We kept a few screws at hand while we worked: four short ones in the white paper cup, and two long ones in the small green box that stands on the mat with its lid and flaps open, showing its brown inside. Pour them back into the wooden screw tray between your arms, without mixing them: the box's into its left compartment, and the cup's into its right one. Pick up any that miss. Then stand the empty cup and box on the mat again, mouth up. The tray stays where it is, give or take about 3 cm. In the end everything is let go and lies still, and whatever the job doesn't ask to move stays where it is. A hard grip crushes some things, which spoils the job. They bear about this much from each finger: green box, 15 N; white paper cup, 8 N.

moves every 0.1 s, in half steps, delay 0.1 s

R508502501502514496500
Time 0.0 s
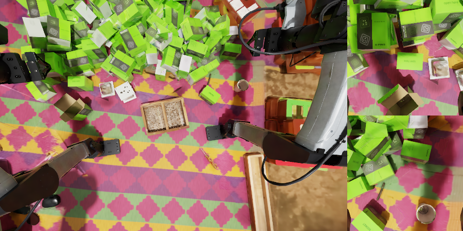C583 R583611323493589546599502512098 L408613298494591541599500513098

R518502504505528494500
R515512497507542490500
R508518487511550487500
R502522479515554487500
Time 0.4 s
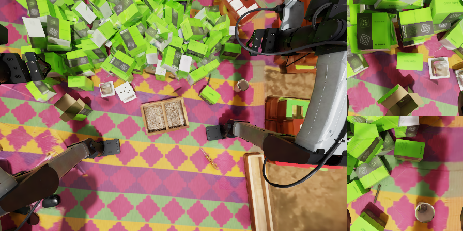C583 R583615322502589545600497500098 L408613298494591541599500513098

R505522476519560486500
R511524477522562486500
R512526479524562485500
R515528479527562486500
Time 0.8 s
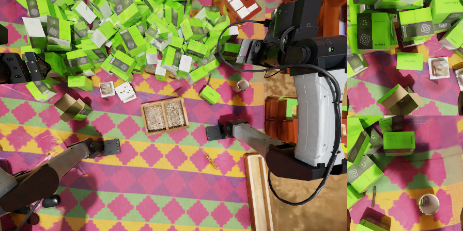C583 R581622317519586547597490478098 L408613298494591541599500513098

R514530478531562485500
R515532477534560485500
R517532475537560486500
R520532476539558486500
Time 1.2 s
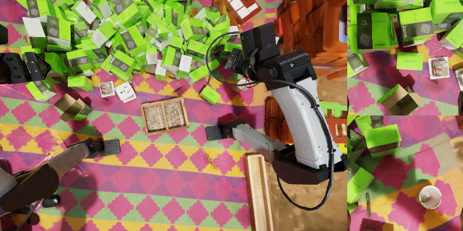C583 R579630312537580548589486456098 L408613298494591541599500513098

R518532474542556487500
R520534473544552486500
R521536475544550486500
R524540475544546486500
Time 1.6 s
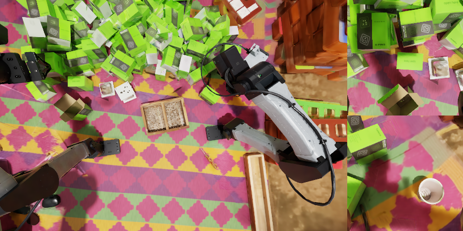C583 R578639308551570550577490436098 L408613298494591541599500513098

R525542477543544484500
R528546477547540486500
R529548479551536488500
R536546481541524485500
